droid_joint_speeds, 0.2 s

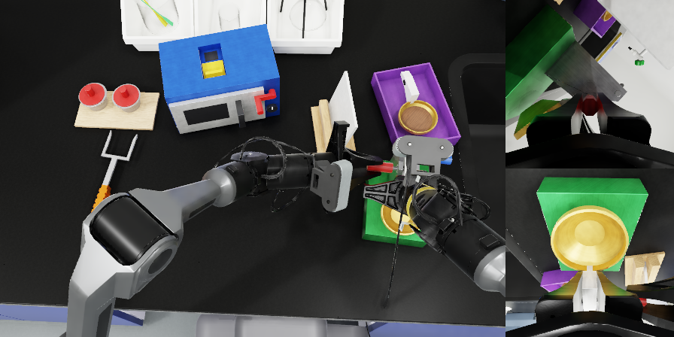R joints 28 81 -43 -31 35 57, 305 -206 99, 54 -6 -84, 10 99 0, 16. L joints -39 125 -75 61 -44 9, 341 -152 104, 20 -95 -26, 67 -6 74, 15. Camera 0 3 845, 41 7 -91, 5 -100 -5

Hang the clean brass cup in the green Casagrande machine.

[0.00, 0.00, 0.00, 0.00, 0.00, 0.00, 0.96, -0.01, 0.00, -0.02, 0.01, 0.04, 0.00, 0.98]
